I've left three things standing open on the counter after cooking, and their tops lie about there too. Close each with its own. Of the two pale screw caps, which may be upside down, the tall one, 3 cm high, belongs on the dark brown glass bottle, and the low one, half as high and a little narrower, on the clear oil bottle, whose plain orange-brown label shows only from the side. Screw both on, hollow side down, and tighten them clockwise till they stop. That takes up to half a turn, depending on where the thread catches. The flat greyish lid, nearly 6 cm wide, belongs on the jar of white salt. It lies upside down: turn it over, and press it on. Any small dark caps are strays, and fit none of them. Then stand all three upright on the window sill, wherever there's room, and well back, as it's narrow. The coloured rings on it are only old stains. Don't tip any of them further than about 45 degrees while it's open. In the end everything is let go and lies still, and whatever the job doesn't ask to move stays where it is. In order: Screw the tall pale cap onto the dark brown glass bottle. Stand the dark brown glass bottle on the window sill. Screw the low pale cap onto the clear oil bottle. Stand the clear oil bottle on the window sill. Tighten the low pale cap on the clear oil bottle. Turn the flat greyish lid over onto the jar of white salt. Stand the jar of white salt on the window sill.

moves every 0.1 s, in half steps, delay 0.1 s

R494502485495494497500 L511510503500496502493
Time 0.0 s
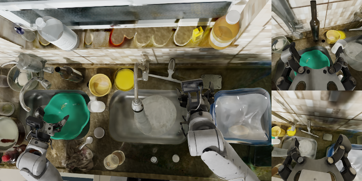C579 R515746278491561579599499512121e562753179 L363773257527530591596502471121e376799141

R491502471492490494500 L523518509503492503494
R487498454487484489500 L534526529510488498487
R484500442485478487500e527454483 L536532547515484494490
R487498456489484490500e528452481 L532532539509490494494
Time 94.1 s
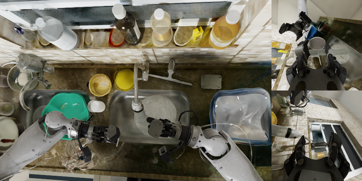C579 R471728241406477527514406470080e575722162 L442751225596519478472582449053e341697186

R479520466531490482495 L535446493477476481500
R479520464529488483495 L529454491480484484500
R478520462528488481500e502508500 L525462492485488489500e483514488
R478520462527490483500e503510497 L517472496492490492500e485514489
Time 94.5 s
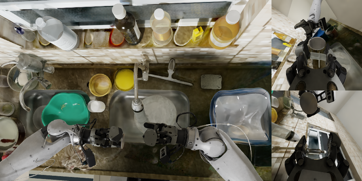C579 R467733234402486515504413450074e574721163 L449742224599506491490574434053e337699183

R484514467524492488500 L511480495494494493500
R487514472518494489500 L508488498495496495500
R488508478515494492500 L506490499
R489506480511494493500 L504492499
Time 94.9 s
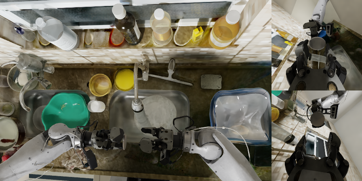C579 R464736228400495508499422437073e575722163 L451739224600502495495571430053e335700181

R490506484509496496500 L504494499
R490504484509498496500 L504494499500498498500
R492504483507496496500 L504494499
R494504485507496496500 L502494500
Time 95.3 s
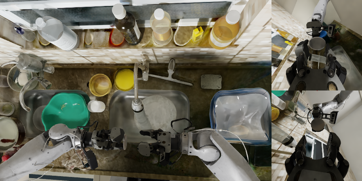C579 R462738225400498505497427432073e575722162 L451738224600501496496571430053e335700181

R493506487507496496500 L502494500
R496502491 L502494500
R497498495e503510497 L502494500
R497498495e503510497 L502496500
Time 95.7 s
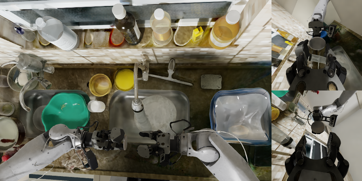C579 R461739224400501504497429429073e575722162 L451738224600501496496571429053e335700181

L500496500
hold
hold
hold
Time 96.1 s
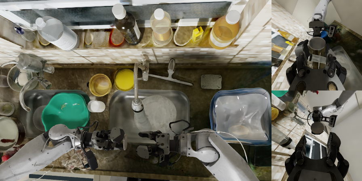C579 R461738223400500503497429429073e575722163 L451737224600501496497571430053e335700181

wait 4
R490500500
R480500501
R469500499
R467500498
R468500497
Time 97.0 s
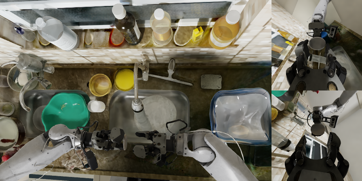C579 R457738224400500504497429429073e574722165 L451737224600501496497571430053e335700181

R475500498
R485500497
R487498499
R484498500
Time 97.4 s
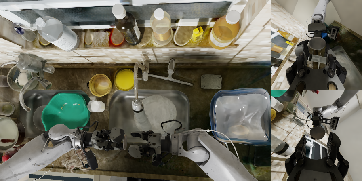C579 R453738223400500504497429429073e572721168 L451737224600501496497571430053e335700181

R481500498
R485500497
R489500498
R490498500
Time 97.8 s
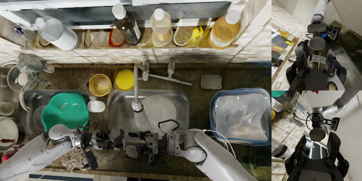C579 R451738223400500504497429429073e571720170 L451737224600501496497571430053e335700181

R492500500500500500495
R496500499502500500495
R498500499500500500495
R498498500500500500495
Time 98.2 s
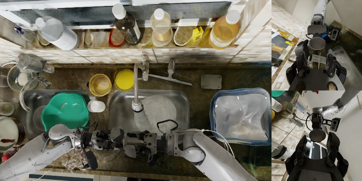C579 R450739223400500504497430429068e571720170 L451737224600501496497571430053e335700181

R498498500500500500495
R498498500500500500495
R500498500500500500495
R500498500500500500495
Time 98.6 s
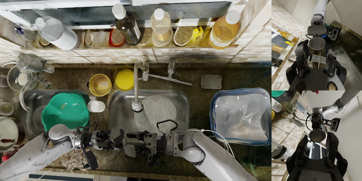C579 R450739223400500504497430429062e571720170 L451737224600501496497571430053e335700181

R500500500500500500495
R500500500500500500495
R500500500500500500495
R500500500500500500495
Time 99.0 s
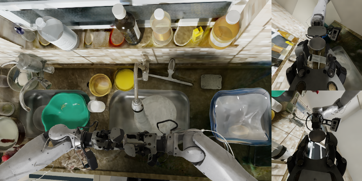C579 R450738223400500504497430429055e571720170 L451737224600501496497571430053e335700181

R500500500500500500495
R500500500500500500495
R500500500500500500495
R500500500500500500508
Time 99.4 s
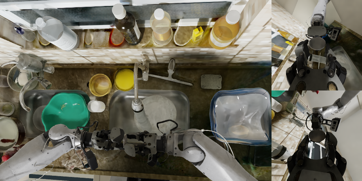C579 R450738223400500504497430429054e571720170 L451737224600501496497571430053e335700181

hold
hold
hold
L500500500498498500524
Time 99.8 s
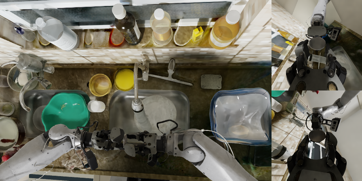C579 R450738223400500504497430429054e571720170 L451737224600501496497571430053e335700181

L500500500498498500524
L500502500500500500515
hold
hold
